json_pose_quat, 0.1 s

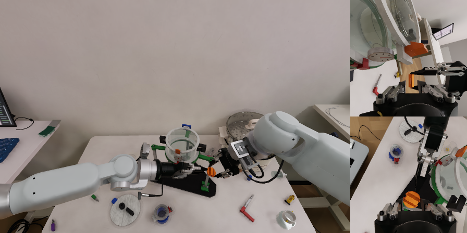R 441 -138 277, 19 36 -91, 88 34 32, 38. L 440 -102 282, 20 -92 -34, -19 -37 91, 25. Camera 100 -9 833, 76 2 -65, 2 -100 -1
{"right": {"position": [0.441, -0.138, 0.277], "rotation": [0.017, -0.536, -0.818, -0.207], "gripper": 0.038}, "left": {"position": [0.440, -0.102, 0.282], "rotation": [0.559, 0.818, -0.025, 0.136], "gripper": 0.025}}

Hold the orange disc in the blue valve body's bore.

{"right": {"gripper": 0.000}, "left": {"position": [0.441, -0.109, 0.280], "rotation": [0.559, 0.817, -0.024, 0.137]}}
